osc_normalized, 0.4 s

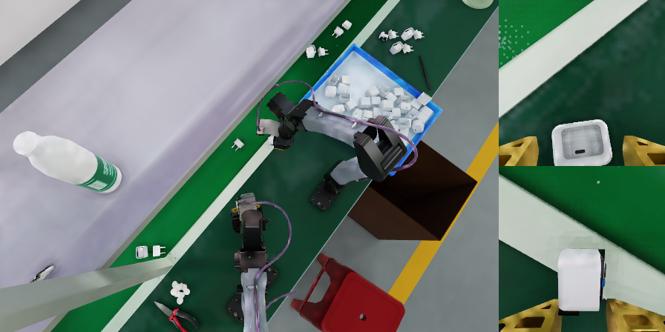R 256 -229 42, 17 14 -98, 52 -86 -3, 23. L 187 39 53, 52 -45 -72, -66 -75 -2, 48. Camera 108 115 1001, 17 -20 -96, -77 -63 0

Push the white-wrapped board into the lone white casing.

[0.002, 0.000, 0.003, 0.000, 0.000, 0.000, 0.63, -0.095, 0.029, 0.024, -0.044, -0.034, 0.112, -0.60]
